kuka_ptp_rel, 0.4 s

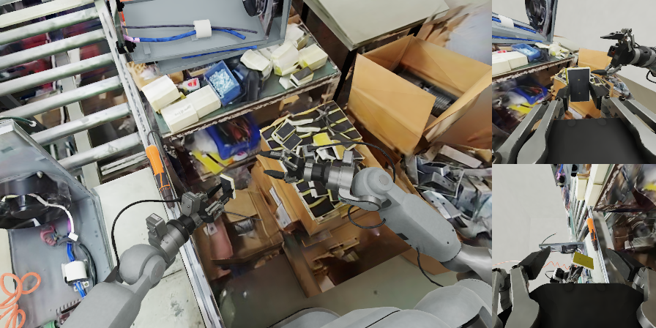R joints -61 41 23 119 147 -19 26, 509 -96 204, 63 75 -20, -15 -13 -98, 100. L joints -17 -25 73 -112 -93 0 15, 490 21 172, 42 -86 -30, -79 -51 34, 35. Camera 164 103 1012, 40 -18 -90, -40 -91 0

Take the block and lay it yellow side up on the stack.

L: PTP_REL {A1 4.87, A2 -10.01, A3 -1.49, A4 12.90, A5 2.92, A6 -14.07, A7 11.90}
L: GRIP(24.8)
